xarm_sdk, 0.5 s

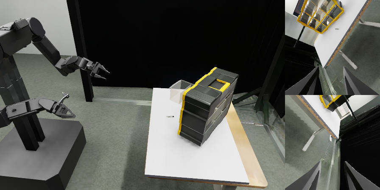R 503 -220 165, 94 -14 -29, 15 -60 78, 43. L 609 123 234, 91 -15 -38, -41 -53 -75, 43. Base. Camera 981 -1030 888, -9 82 -56, 99 11 0
right.set_servo_cartesian([503.4, -220.2, 165.3, 110.6, -33.3, 69.7])
right.set_gripper_position(365)
left.set_servo_cartesian([609.4, 123.4, 233.9, -117.2, -32.8, -84.0])
left.set_gripper_position(367)
base.move(0.0, 0.0, 0.0)

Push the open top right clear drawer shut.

right.set_servo_cartesian([476.1, -209.3, 189.7, 104.9, -24.2, 76.2])
right.set_gripper_position(257)
left.set_servo_cartesian([613.0, 84.2, 279.9, -113.3, -23.3, -94.9])
left.set_gripper_position(256)
